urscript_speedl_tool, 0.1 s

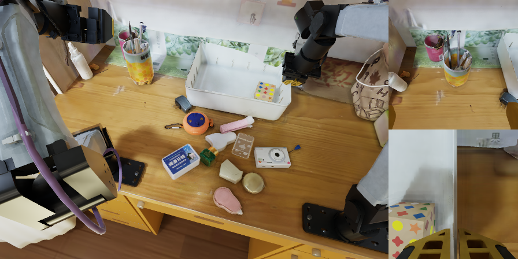R 306 474 523, -1 97 25, 97 7 -24, 3. L -233 258 461, 19 55 82, 98 0 -22, 93. Camera 560, 1 82 58, 100 -1 0

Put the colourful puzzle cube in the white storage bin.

speedl(in_tool([-0.006, 0.025, -0.003, 0.01, 0.03, 0.06]), a=5) # right
rq_move(255) # right
speedl(in_tool([0.000, 0.000, 0.000, 0.00, 0.00, 0.00]), a=5) # left
rq_move(0) # left
